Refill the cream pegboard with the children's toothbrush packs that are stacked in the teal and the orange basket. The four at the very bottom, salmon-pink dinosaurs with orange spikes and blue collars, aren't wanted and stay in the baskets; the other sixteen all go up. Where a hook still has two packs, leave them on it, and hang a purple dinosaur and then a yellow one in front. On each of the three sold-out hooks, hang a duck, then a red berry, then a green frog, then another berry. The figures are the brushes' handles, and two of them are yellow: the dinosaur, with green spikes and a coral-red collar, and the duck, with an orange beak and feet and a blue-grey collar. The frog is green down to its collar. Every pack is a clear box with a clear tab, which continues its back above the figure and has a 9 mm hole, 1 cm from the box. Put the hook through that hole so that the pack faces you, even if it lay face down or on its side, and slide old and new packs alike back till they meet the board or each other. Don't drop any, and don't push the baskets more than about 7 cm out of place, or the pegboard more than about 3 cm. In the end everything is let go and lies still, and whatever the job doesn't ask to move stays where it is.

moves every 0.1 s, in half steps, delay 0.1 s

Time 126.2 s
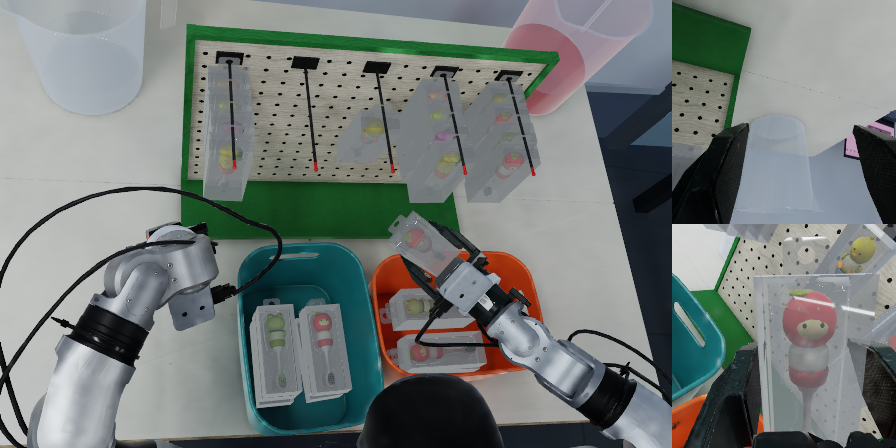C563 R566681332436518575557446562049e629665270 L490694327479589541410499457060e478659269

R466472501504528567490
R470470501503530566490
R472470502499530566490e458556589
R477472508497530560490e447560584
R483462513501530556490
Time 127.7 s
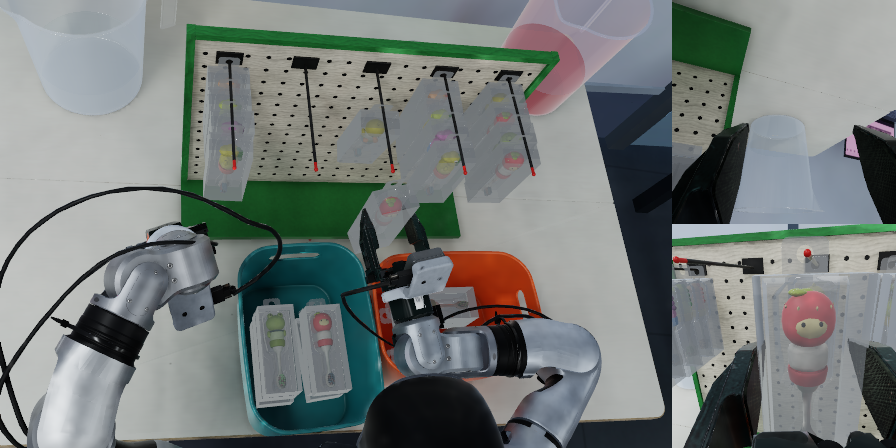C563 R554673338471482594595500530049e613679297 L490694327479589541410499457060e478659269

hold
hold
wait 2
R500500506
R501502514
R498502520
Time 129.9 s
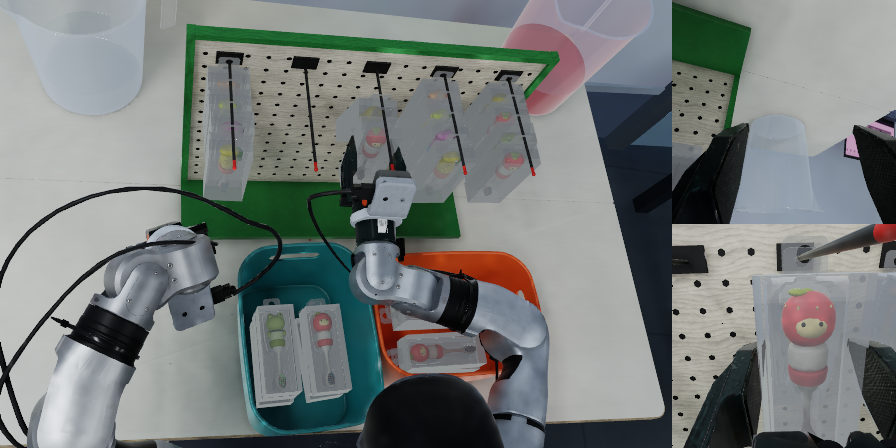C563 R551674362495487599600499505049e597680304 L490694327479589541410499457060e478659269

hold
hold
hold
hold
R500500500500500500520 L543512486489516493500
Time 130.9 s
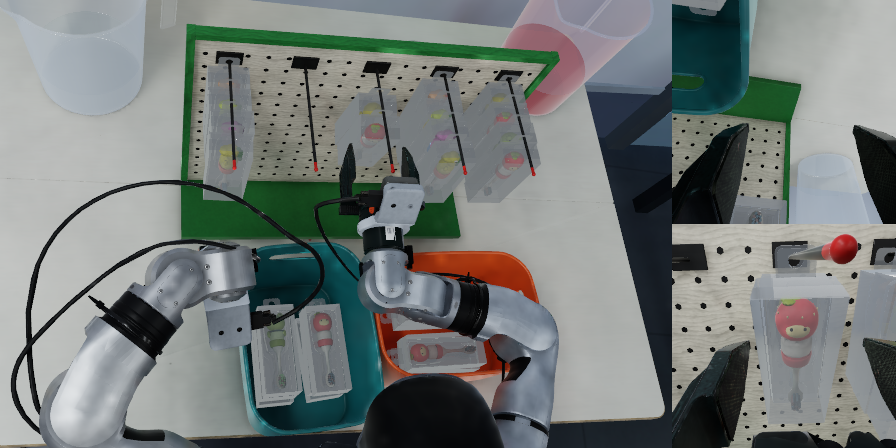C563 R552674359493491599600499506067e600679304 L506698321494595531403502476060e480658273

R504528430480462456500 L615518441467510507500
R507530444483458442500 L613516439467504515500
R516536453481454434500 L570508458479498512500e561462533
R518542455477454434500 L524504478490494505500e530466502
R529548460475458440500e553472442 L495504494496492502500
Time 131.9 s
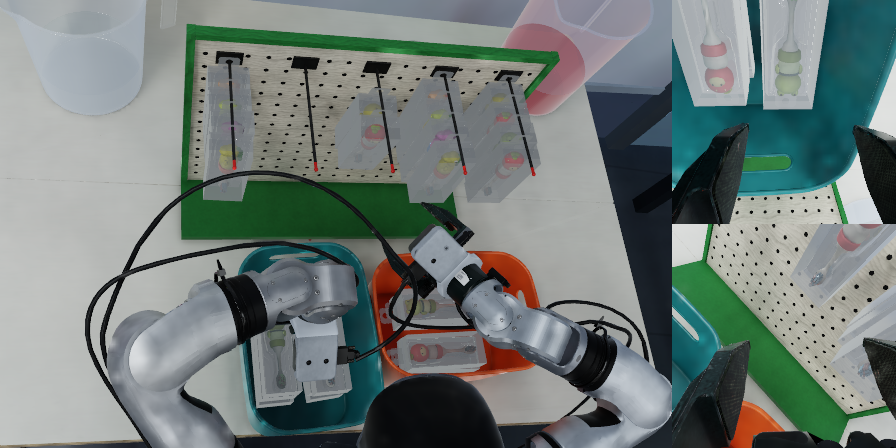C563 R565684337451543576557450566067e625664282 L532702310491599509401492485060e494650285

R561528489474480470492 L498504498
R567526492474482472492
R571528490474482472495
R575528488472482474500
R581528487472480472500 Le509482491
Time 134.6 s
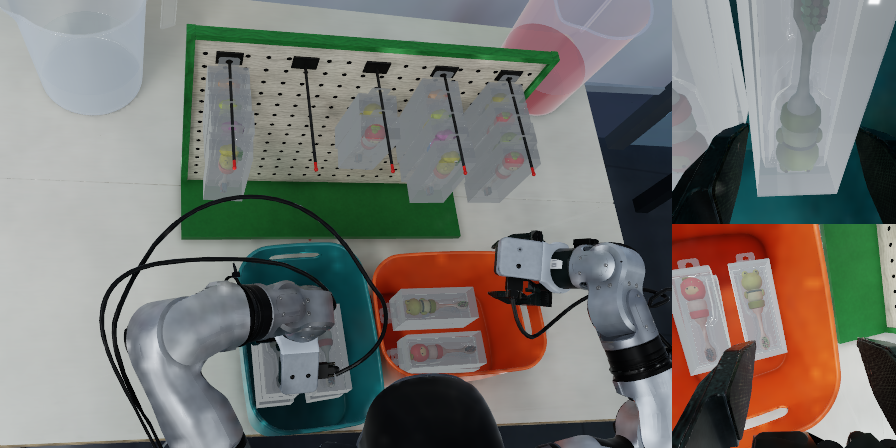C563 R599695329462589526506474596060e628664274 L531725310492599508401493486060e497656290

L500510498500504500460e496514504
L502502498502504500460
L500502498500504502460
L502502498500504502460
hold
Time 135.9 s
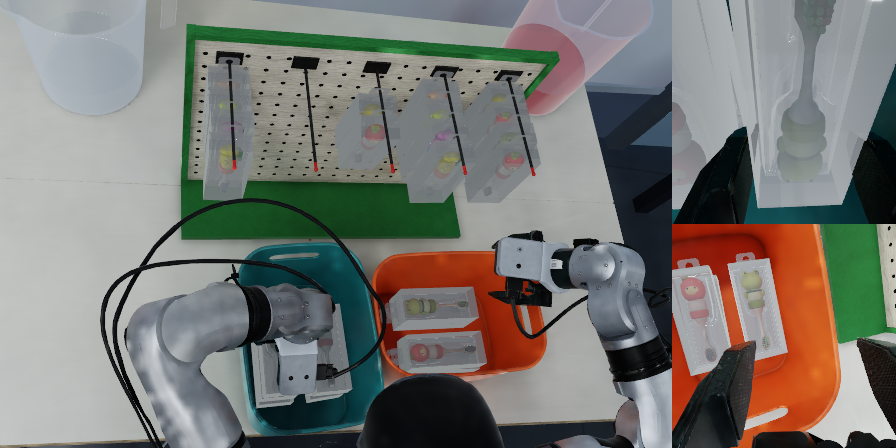C563 R599695329462589526506474596060e628664274 L531727310491599509401492488049e497656290

L504366500502500496490
L508362499
L521378512521514486490
L534390527540526477490
L541406538558536475490
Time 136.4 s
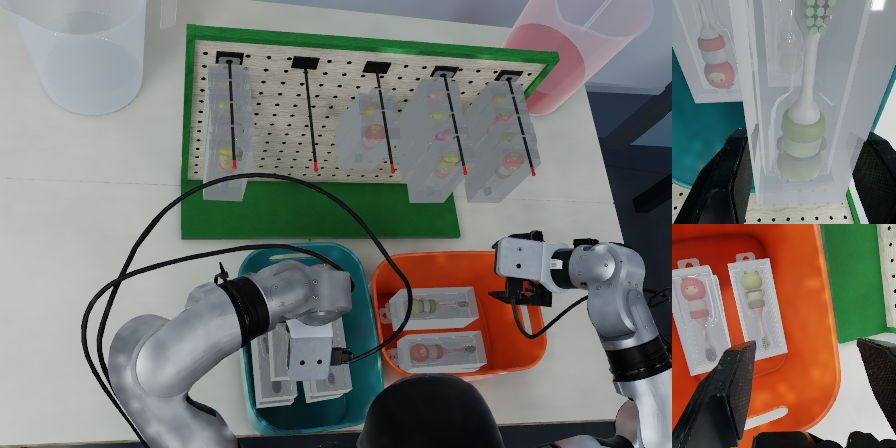C563 R599695329462589526506474596060e628664274 L532701312495598517400496492049e494647282

L545414542568540478490
L545426542574538482490
L547432542575536486490
L547440544579530489490
L547442544583526489490e487522507
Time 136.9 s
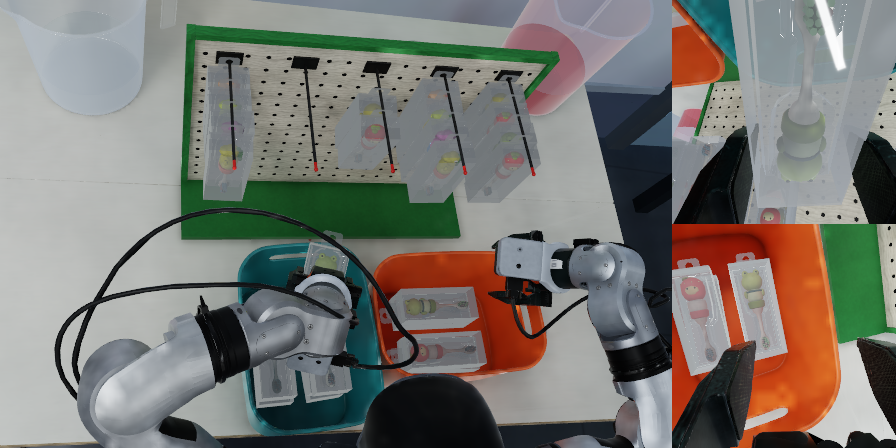C563 R599695329462589526506474596060e628664274 L541686319518578559402507521049e489646276

L543450540581518489490e492528521
L543446538581514487490
L539444533578508484490
L534452529570504484490
L528458526562500479490
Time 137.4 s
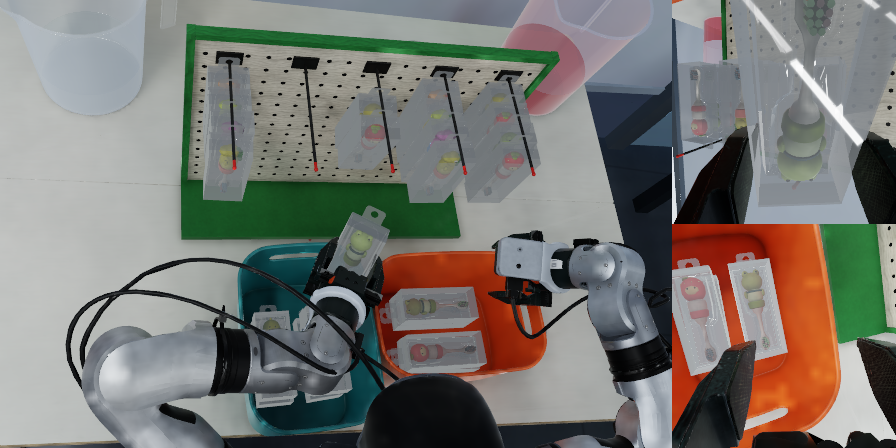C563 R599695329462589526506474596060e628664274 L550679327532536588406498535049e490652282

L526458526560496477490
L520462528554492476490
L515462531550486478490
L503470538535476485490
L496476544523468492490e544524528
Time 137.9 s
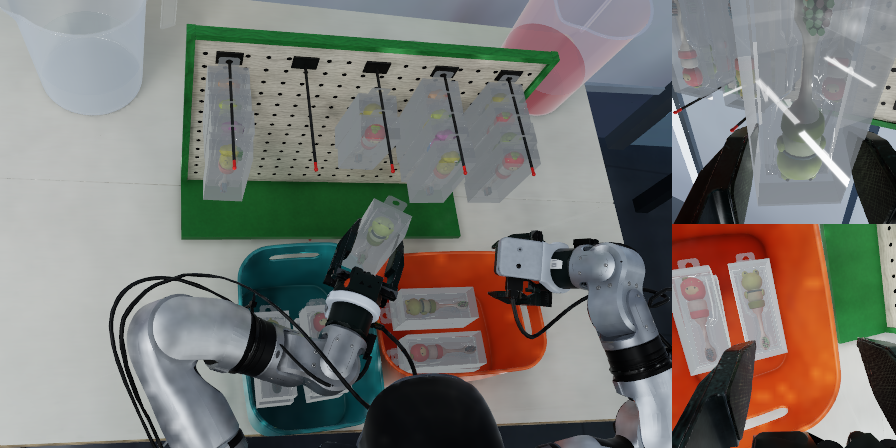C563 R599695329462589526506474596060e628664274 L556675333530498596404498530049e497662293

L491482531510476497490
L493482517506486497490
L494482505504494496490
L498488504
L500490502
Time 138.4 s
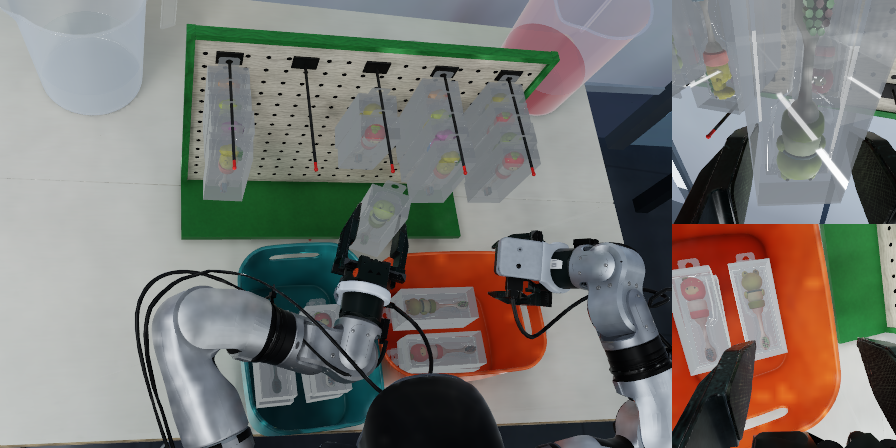C563 R599695329462589526506474596060e628664274 L555674337518492598402499518049e502665296

L500490502
L498492500
L500492500
L500494500
hold
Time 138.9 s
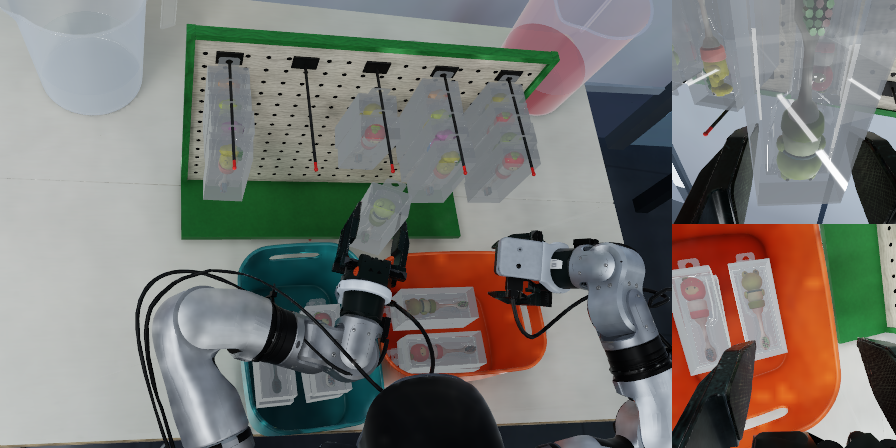C563 R599695329462589526506474596060e628664274 L555673337517491598401500517049e502665296

hold
hold
L497500508
L495500514
L494502520
L496504522
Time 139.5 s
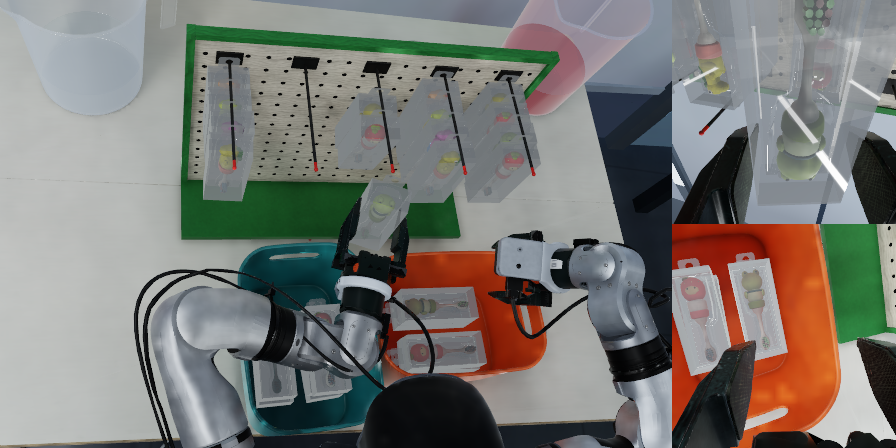C563 R599695329462589526506474596060e628664274 L555672339517490598401499517049e502664296

L496506526
L496508528
L493508534
L493506542
L492504548500486500490
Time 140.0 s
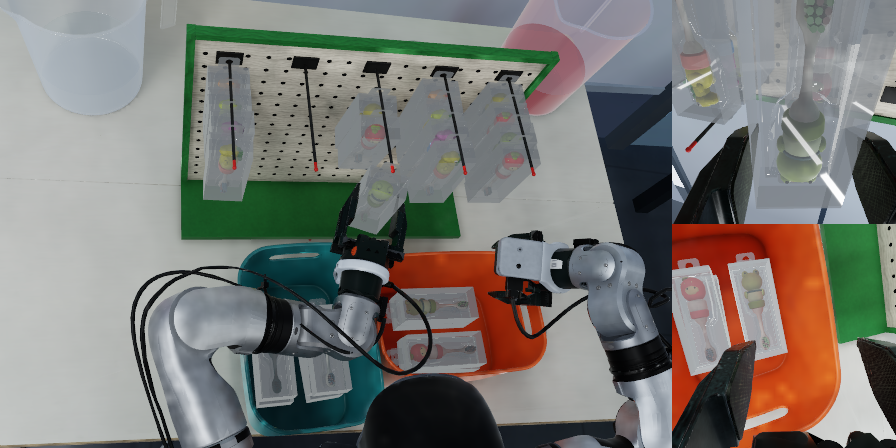C563 R599695329462589526506474596060e628664274 L554673344517491598402499517049e502665296

L494504552500474500490
L495504556500466500490
L489500559500462500490
L489496559502462500490
L489496557502462500490
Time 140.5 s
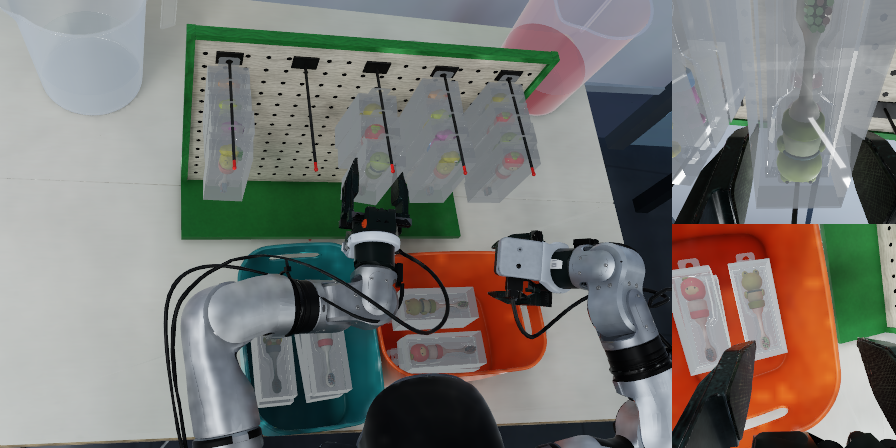C563 R599695329462589526506474596060e628664274 L554674355498491600400499498049e510667298

L490494545502474500490
L491494533502486500490
L493494517
L495496510
L496496506
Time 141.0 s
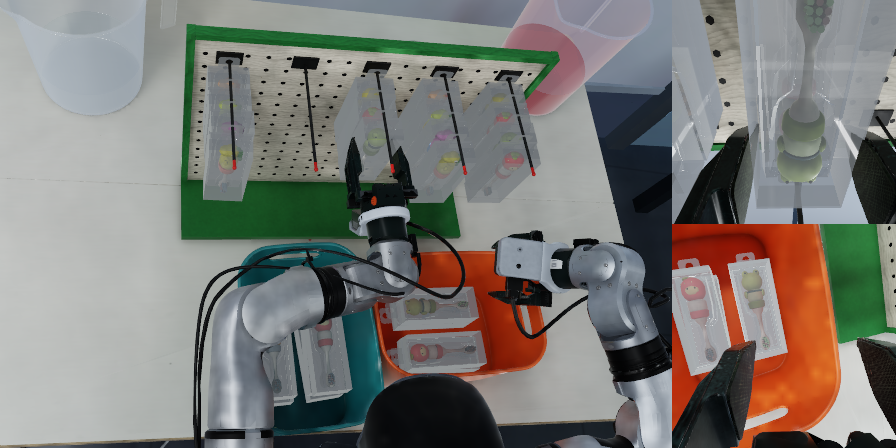C563 R599695329462589526506474596060e628664274 L553674363484491598401499484049e518669299

L496496504
L496498504
L496498504
L496498504
L498498502
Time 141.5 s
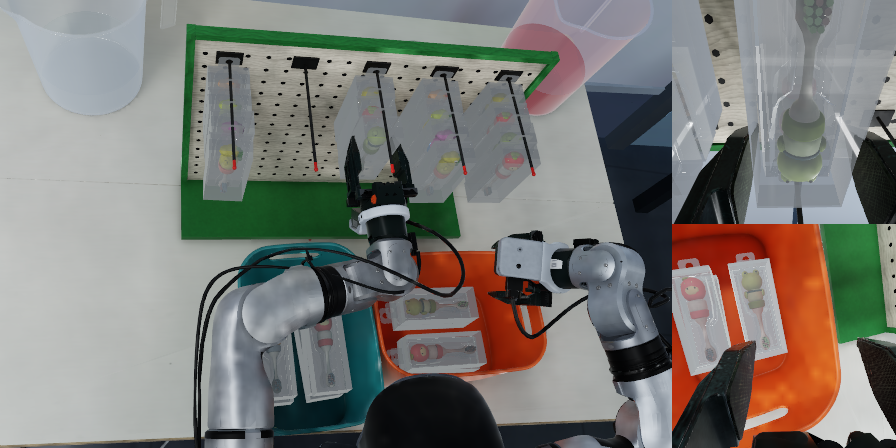C563 R599695329462589526506474596060e628664274 L553674363484490598401499484049e518669299

hold
hold
L498500500500500500520
L498500500500500500520
L500500500500500500517
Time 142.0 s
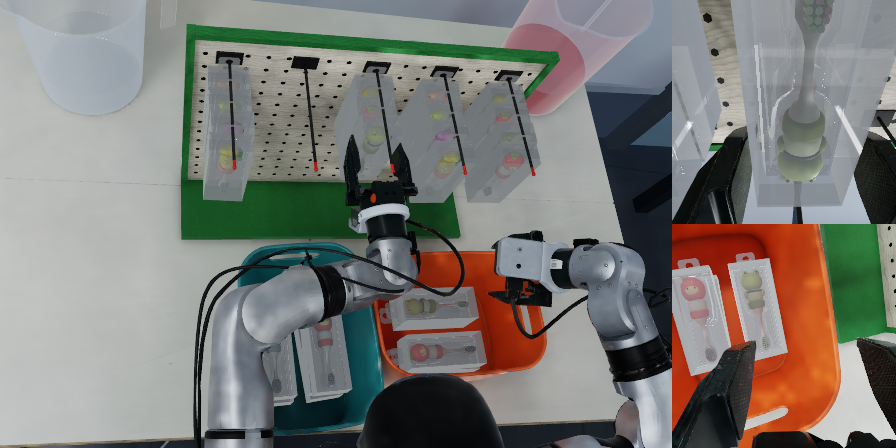C563 R599695329462589526506474596060e628664274 L552673364484490598401499484058e518669299

L506502497
L506502499
L504502498
L504502498
L509504467490508499500
L513506435482516499500
L515516419466524501500
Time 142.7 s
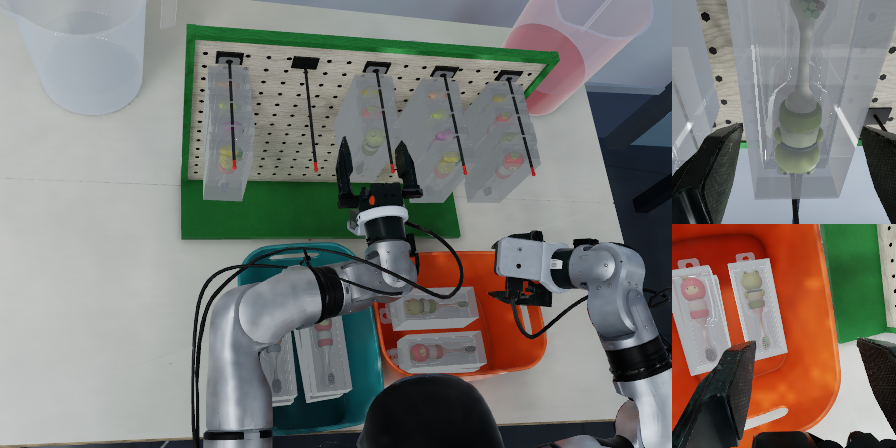C563 R599695329462589526506474596060e628664274 L552673361486492599401499485067e516668299

L515526419455526506500
L507536434441528513500
L503542444430528518500
L496550448422528516500
L497554442419528511500
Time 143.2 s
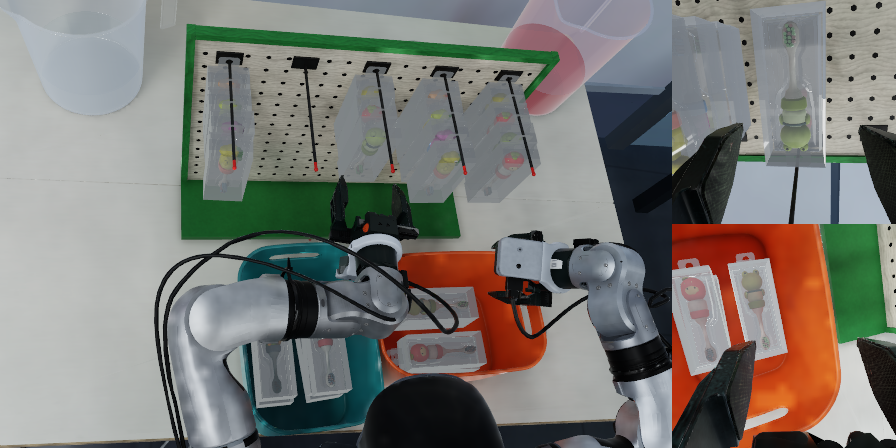C563 R599695329462589526506474596060e628664274 L552678347501528596401489504067e506659295

L496558431415520503493
L494556425414512497493
L495558415415500489495
L495554411417490485500
L496554405421476485500
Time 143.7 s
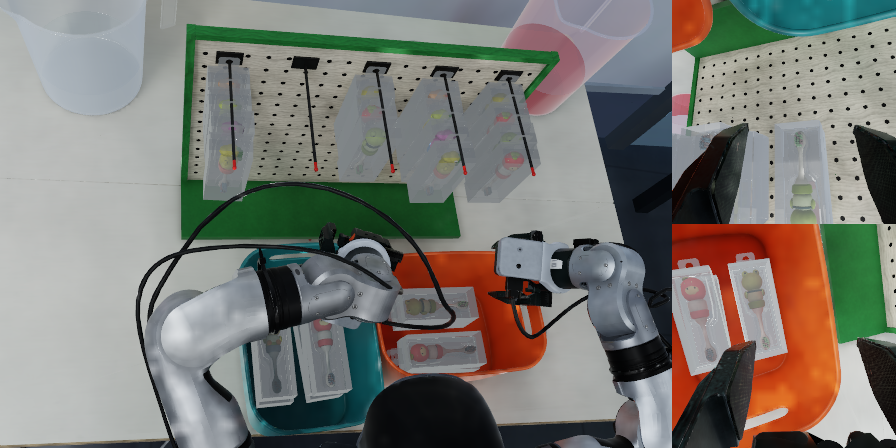C563 R599695329462589526506474596060e628664274 L550689333509577563402496518061e501654291

L496556403421466487500
L496558401424456492500
L496560397426454496500e508496501
L496542429450468500500e506492499
L497522464474482500500
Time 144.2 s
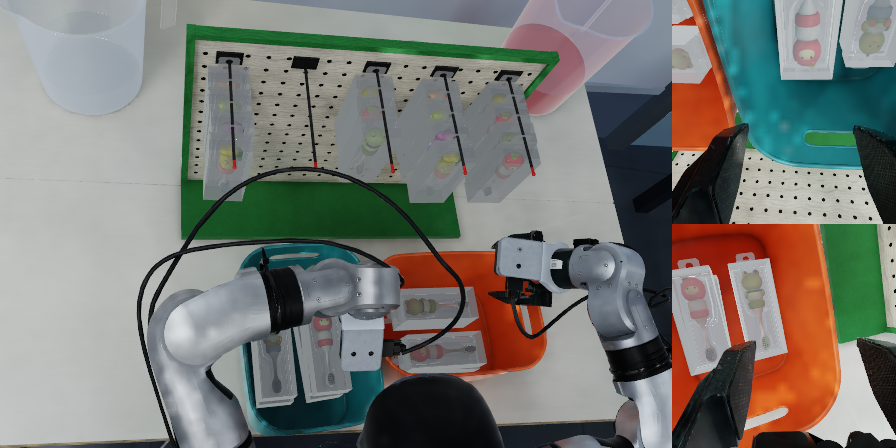C563 R599695329462589526506474596060e628664274 L549700314504598518401505491061e502654291

L499510488490494499500
L501504492
L502502494
L502502494
hold
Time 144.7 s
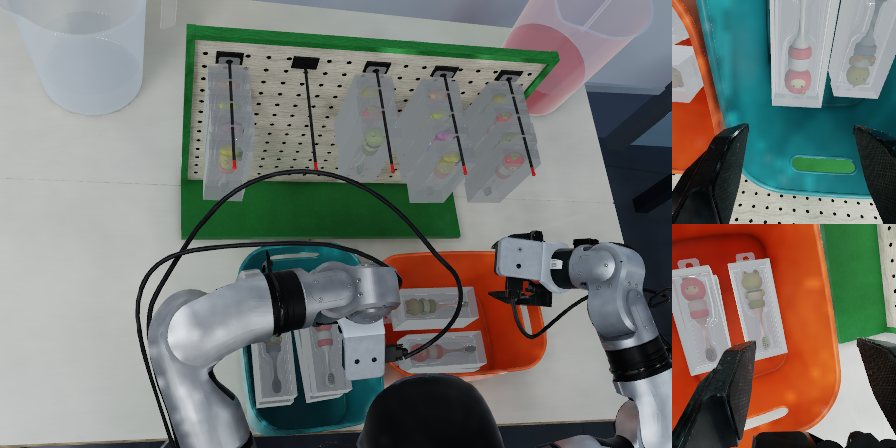C563 R599695329462589526506474596060e628664274 L548702311502599512401504485061e502653291

hold
hold
hold
L500536502
L500570504500502500500
L498594504
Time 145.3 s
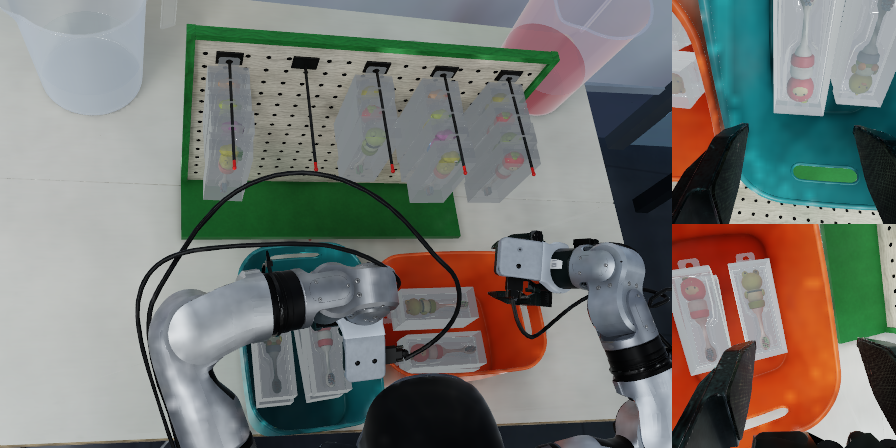C563 R599695329462589526506474596060e628664274 L549705310504600509401505485061e502655292

L496596506
L498584506
L498574506
L498552506
L498536506
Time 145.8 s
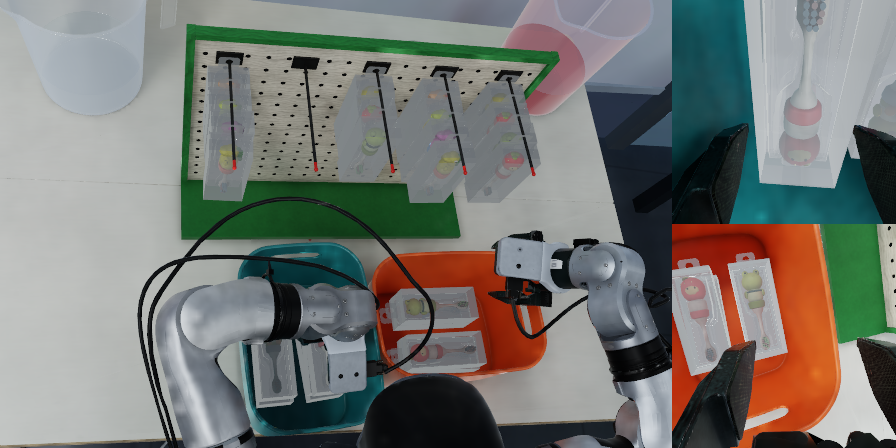C563 R599695329462589526506474596060e628664274 L549724310503600509401505485061e503663296

L498516504502502500460
L500508502502502500460
L498502504502502500460
L498502504502500500460
L498502504502500500460
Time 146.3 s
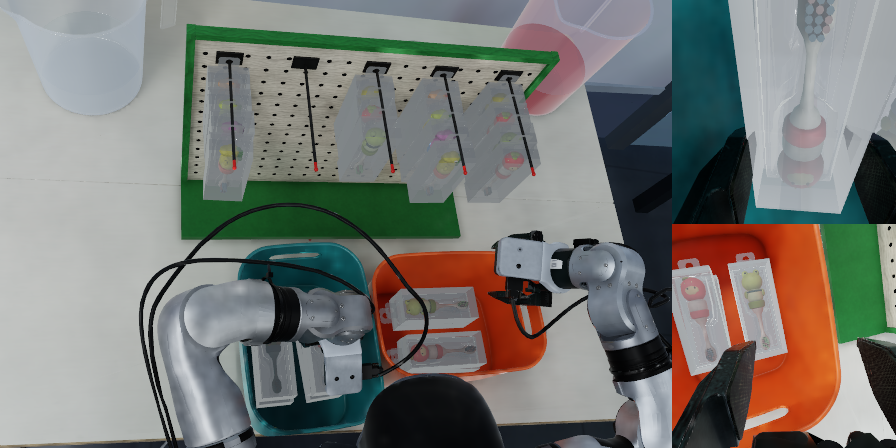C563 R599695329462589526506474596060e628664274 L549727310504600509401505486049e504665296

L498502504
hold
hold
hold
hold
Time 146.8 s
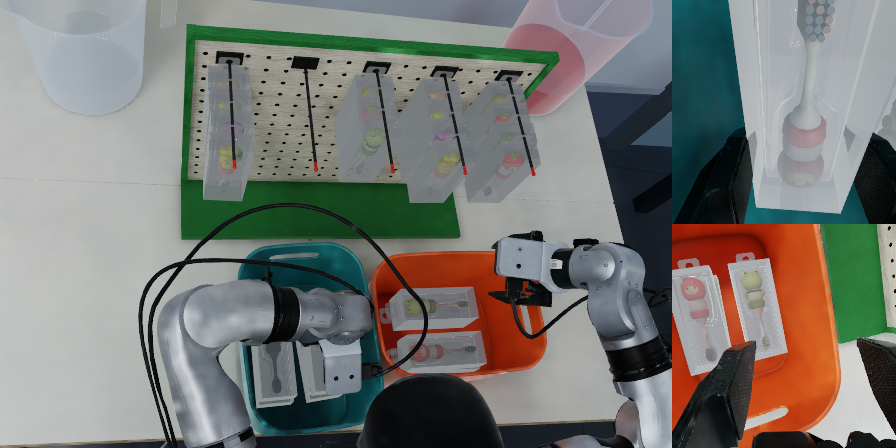C563 R599695329462589526506474596060e628664274 L549727311504599510401505486049e503664296

hold
L500452500
L500404500
L506368497
L513362491498506496490
L514374503519512488490
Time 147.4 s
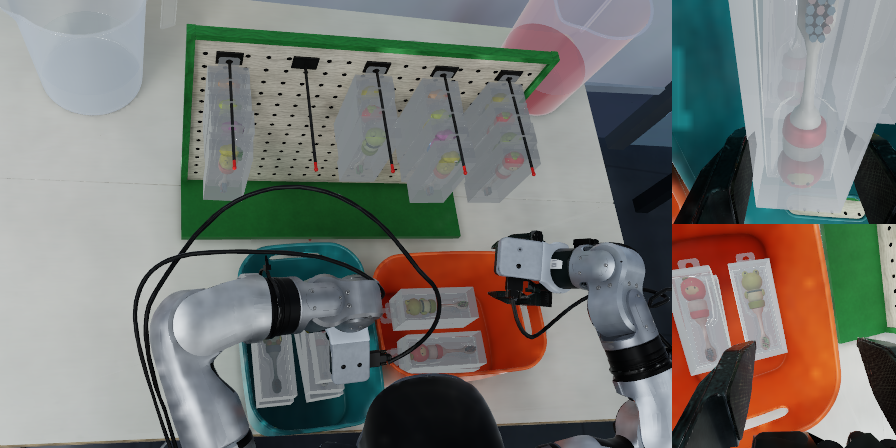C563 R599695329462589526506474596060e628664274 L547712313502599513401504485049e501658293

L519384518542520477490
L520402528560526475490
L523414534570530478490
L523428534576530482490
L523436534577530486490
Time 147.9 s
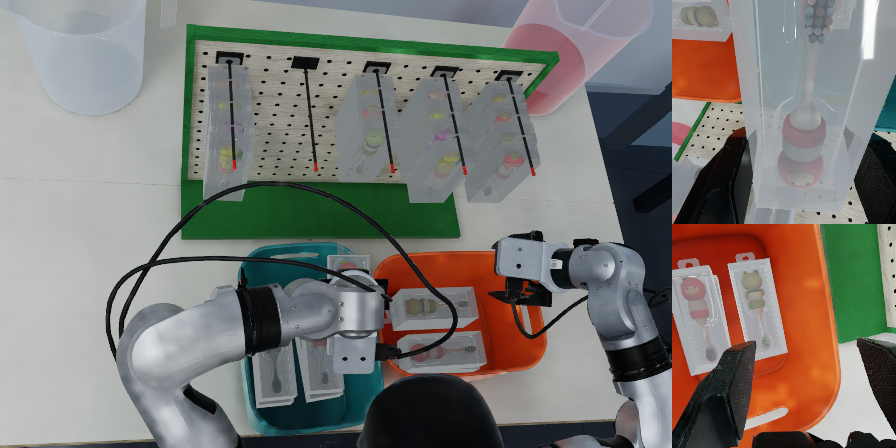C563 R599695329462589526506474596060e628664274 L549690318519587545402520502049e495650285

L523444532581526493490
L524448530581524497490
L520456528576518498490
L516462527572512498490
L514464525568506498490
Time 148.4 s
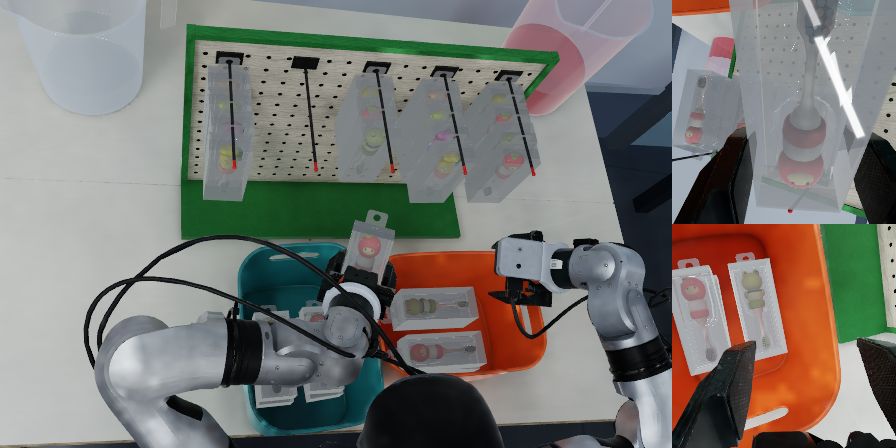C563 R599695329462589526506474596060e628664274 L553681325532550581405514529049e491652284

L514466523564504497490
L510466525563500495490e515546537
L508466525561496495490e517552538
L506466529557492493490
L505462531553488492490
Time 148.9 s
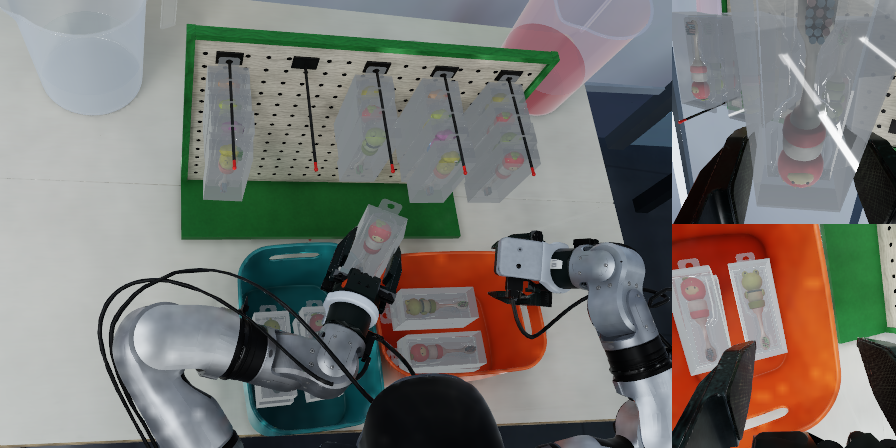C563 R599695329462589526506474596060e628664274 L555677330533511594406503533049e495660291

L501474538535476495490
L501484542520468500490
L498490530510476501490
L495488516506488500490
L496486504504496498490
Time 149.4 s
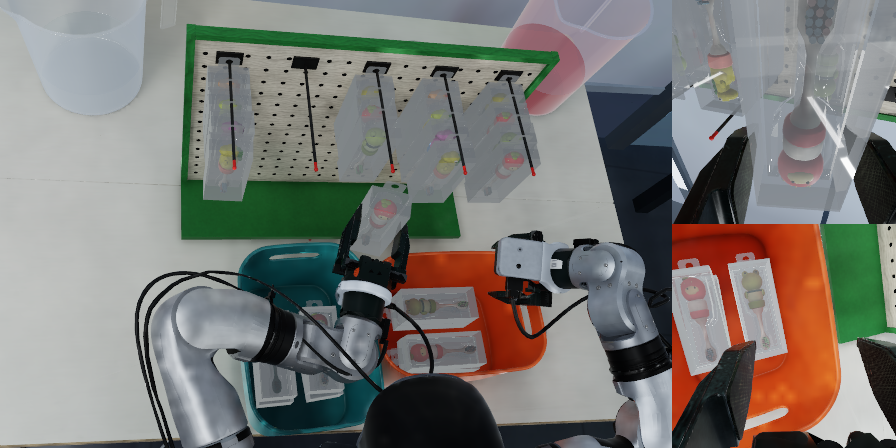C563 R599695329462589526506474596060e628664274 L555674337518493598402499518049e502666296

L502488500
L502488500
L504490498
L504490498
L502494498
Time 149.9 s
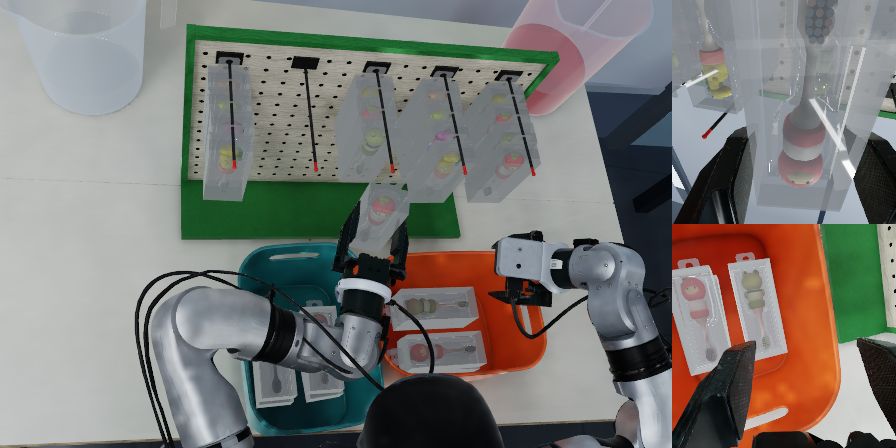C563 R599695329462589526506474596060e628664274 L555673338517492598401500517049e502665296

hold
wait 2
L499502508
L499506514
L498506522
L496508524
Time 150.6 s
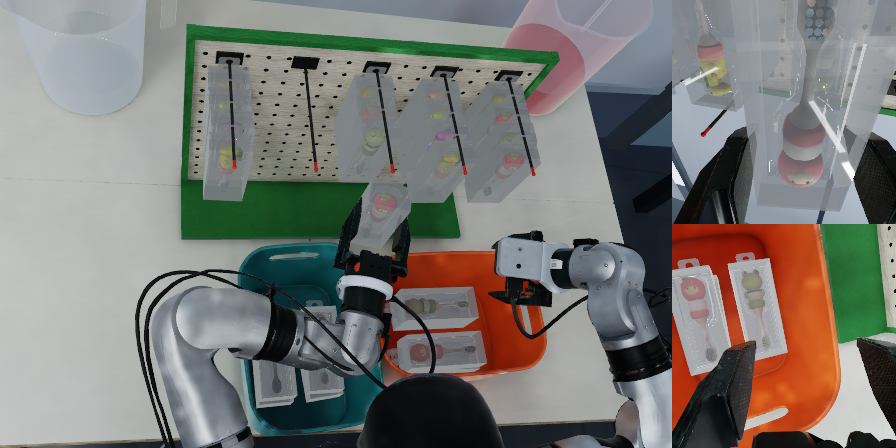C563 R599695329462589526506474596060e628664274 L555673339517490598401500517049e502665296

L496506526
L494508528
L491510533
L489508541
L489506541498488500490
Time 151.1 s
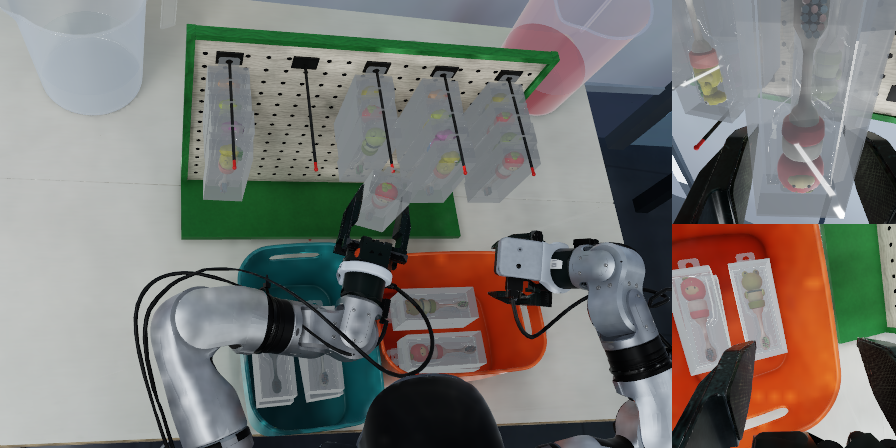C563 R599695329462589526506474596060e628664274 L556673344519490598402499519049e502666296

L487504539498478500490
L487508537498470500490
L485504537498468500490
L489496533500470498490
L485494535500470500490
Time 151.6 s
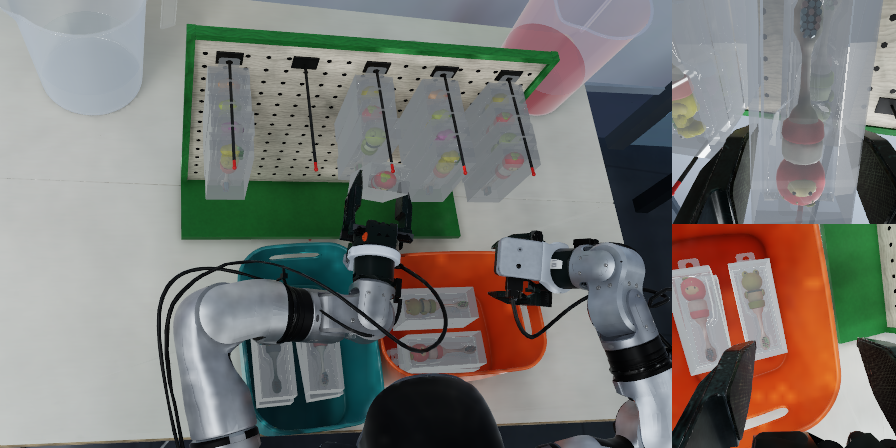C563 R599695329462589526506474596060e628664274 L556674350505491599400500505049e508668298

L485496531502480500490
L486496529502488502490
L490498521
L491500513
L491500507
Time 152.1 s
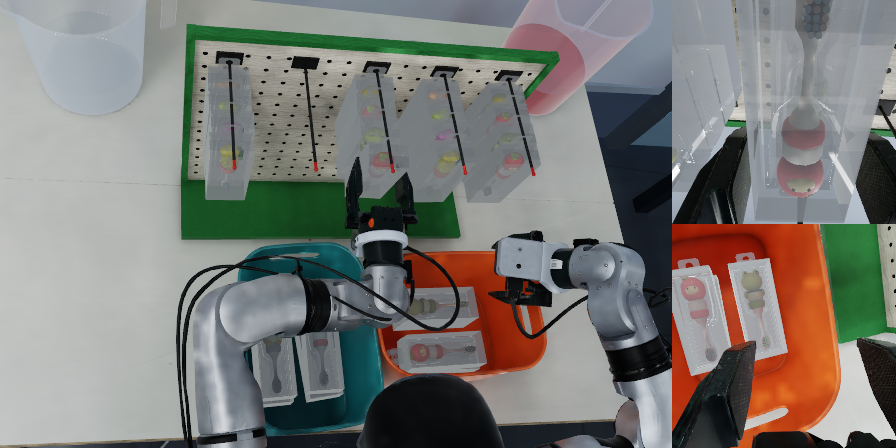C563 R599695329462589526506474596060e628664274 L555674355494491599400500494050e513668299

L492500505
L494500505
L494500505
L494500505
L494500503
L494502503
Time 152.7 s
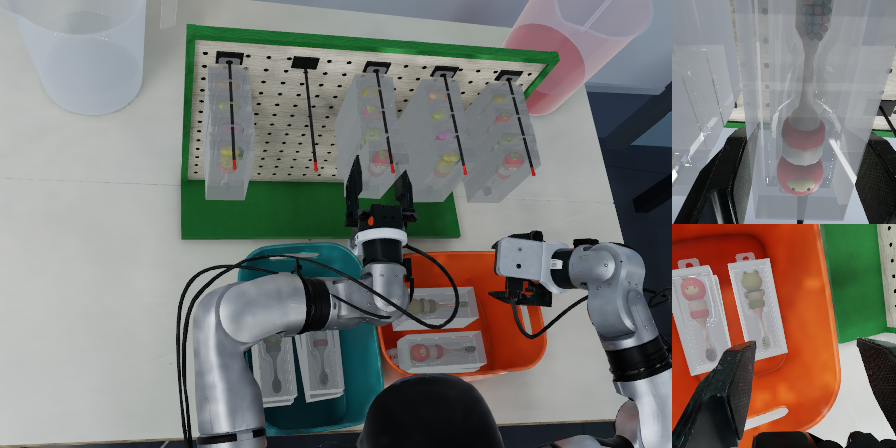C563 R599695329462589526506474596060e628664274 L554674355495491599400500494049e513668299

L494502503
L494500501
L494500501
L494502501
L496500502
hold
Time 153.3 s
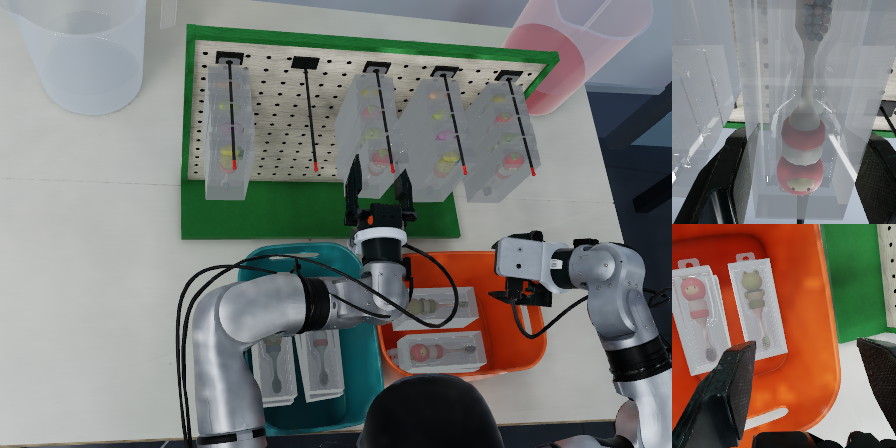C563 R599695329462589526506474596060e628664274 L554674356495490599400500495049e512668299

hold
L498500506
L497500510
L497502508
L498502504
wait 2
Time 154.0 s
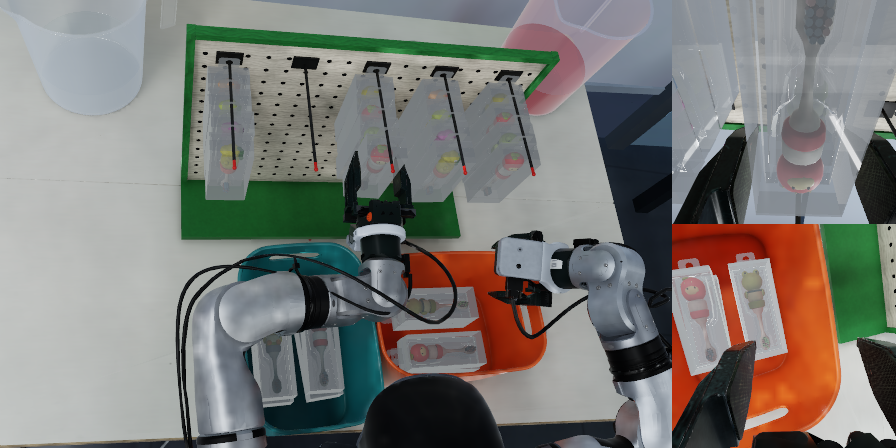C563 R599695329462589526506474596060e628664274 L554674357495490599400500495049e512668299

L500502502498500500520
L500502502498500500520
L500502502498500500517
L506504499
L506504497
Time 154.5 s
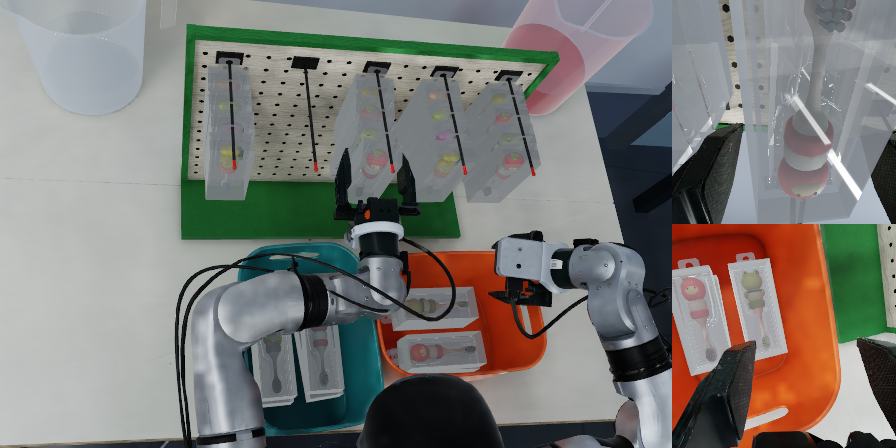C563 R599695329462589526506474596060e628664274 L553673357493490599400499493067e512668299

L506502497
L506502497
L509506465490510499500
L510508433482518499500
L505512416470522503500
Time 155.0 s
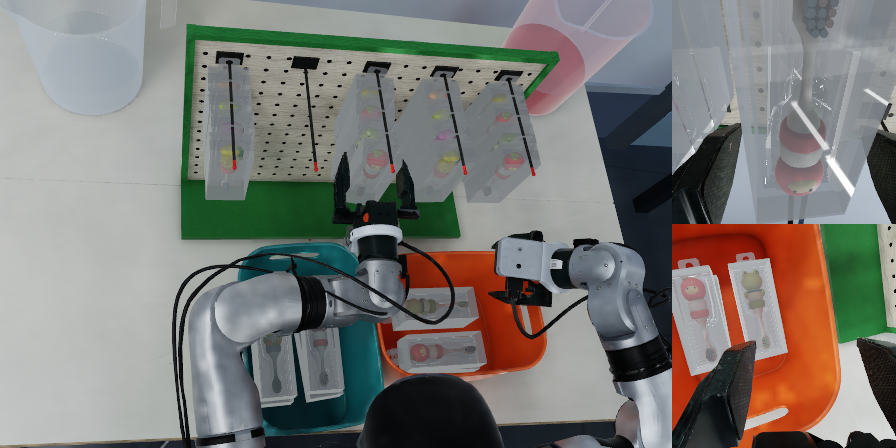C563 R599695329462589526506474596060e628664274 L553675355495494600400499495068e510667298

L507516416461526509500
L492528433446524518500
L480536446436522523500
L472544450426520520500
L472552446420518517500
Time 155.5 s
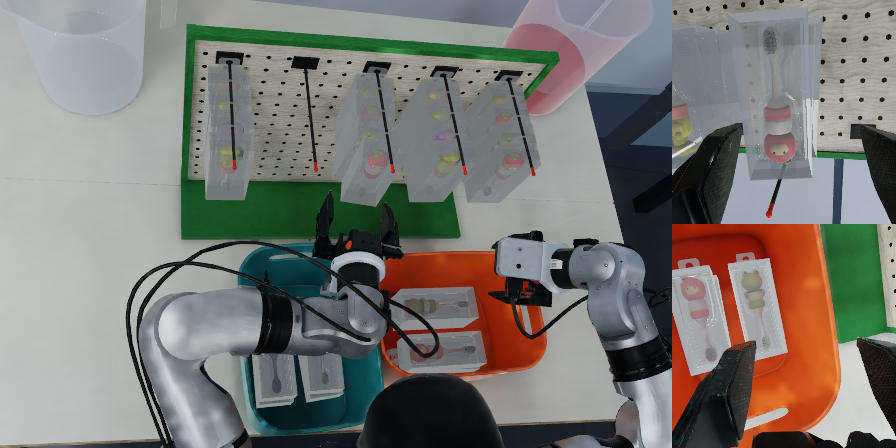C563 R599695329462589526506474596060e628664274 L548679341507529596401491510068e499658292

L467556437417512509493
L465556433415504505493
L464556427418490501495
L466554423420482499500
L465554419424468500500
